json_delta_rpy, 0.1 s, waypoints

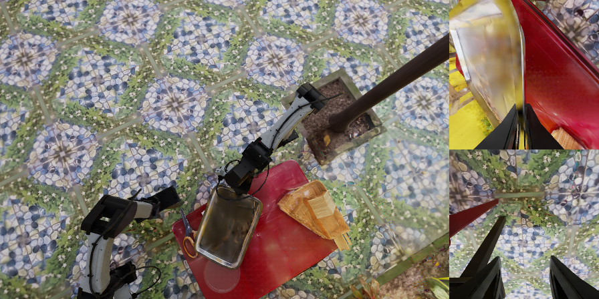R 190 -484 116, -1 1 -100, -4 -100 -1, 49. L 130 30 155, 38 -38 -84, -53 66 -54, 8. Camera 141 -37 1116, -19 10 -98, 47 88 0

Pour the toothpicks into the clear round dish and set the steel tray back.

{"right": {"position": {"x": -0.1, "y": -0.2, "z": 0.2}, "rotation": {"roll": -0.2, "pitch": -0.2, "yaw": 0.0}}, "left": {"position": {"x": 0.4, "y": 0.0, "z": 8.7}, "rotation": {"roll": 3.9, "pitch": 1.5, "yaw": -0.5}, "grip": 0.00}}
